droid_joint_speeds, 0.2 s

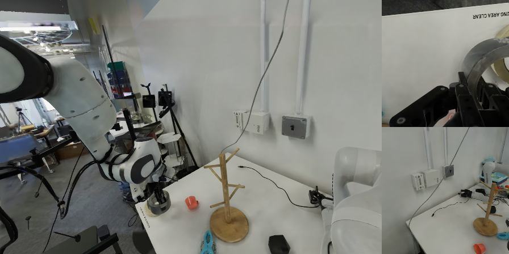R joints -9 22 24 -143 -23 162 40, 436 150 94, 0 2 -100, 8 100 2, 15. Camera 317 -420 641, 48 81 -32, 82 -55 -15

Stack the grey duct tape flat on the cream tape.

[0.18, 0.07, 0.02, 0.11, -0.01, -0.07, 0.08, 1.00]
